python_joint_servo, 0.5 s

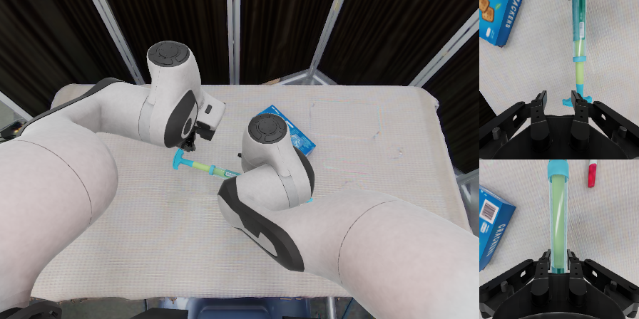R joints 12 11 13 -135 -4 145 87, 461 -36 113, -1 0 -100, -97 25 1, 26. L joints -7 12 -4 -121 2 133 50, 559 140 179, 0 1 -100, -95 30 0, 44. Camera 233 3 870, 37 1 -93, 6 -100 1
right.servo_j([0.203, 0.184, 0.229, -2.360, -0.066, 2.527, 1.516])
right.gripper.move(0.026)
left.servo_j([-0.122, 0.204, -0.077, -2.114, 0.034, 2.316, 0.873])
left.gripper.move(0.044)

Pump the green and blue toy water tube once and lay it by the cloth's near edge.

right.servo_j([0.350, -0.171, 0.362, -2.805, 0.130, 2.642, 1.349])
right.gripper.move(0.000)
left.servo_j([-0.111, 0.201, -0.088, -2.126, 0.021, 2.326, 0.887])
